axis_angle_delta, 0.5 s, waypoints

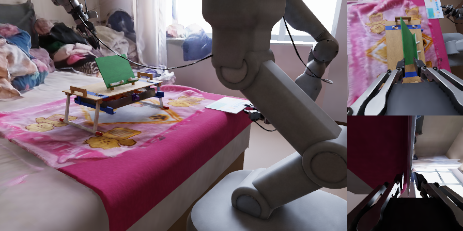R 157 -430 1, 94 -34 0, 0 0 100, 29. L 615 171 344, -8 -45 -89, -100 0 9, 21. Camera -461 948 466, 59 -73 -33, -78 -63 0

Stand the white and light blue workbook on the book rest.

right position: 0.7 -0.2 1.2; rotation: -0.03 -0.10 0.99 1.3; gripper: 0.0
left position: -0.3 -0.3 -0.4; rotation: 0.06 -0.92 0.38 2.6; gripper: 2.8
